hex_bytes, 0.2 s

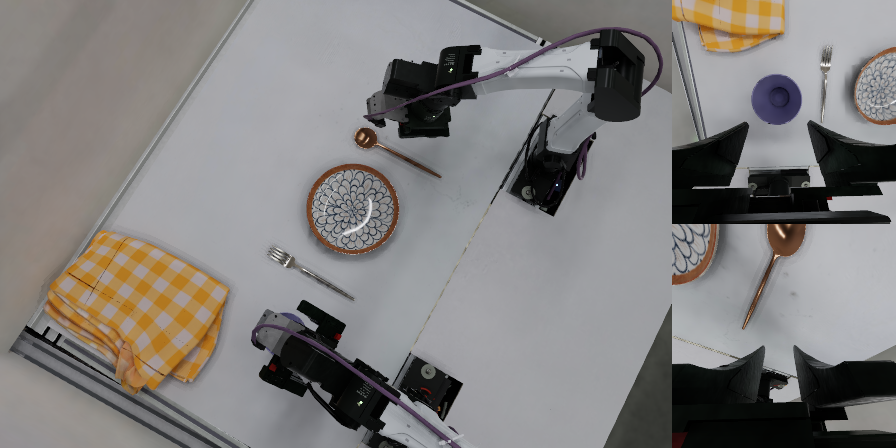R 183 1125 406, -16 99 -2, -8 1 100, 44. L -77 1069 -36, -56 77 32, 50 0 86, 95. Camera 1224, -1 98 17, 100 1 0

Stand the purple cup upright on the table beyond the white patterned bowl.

8037F47FF8148048018A980A7FA848800800800002
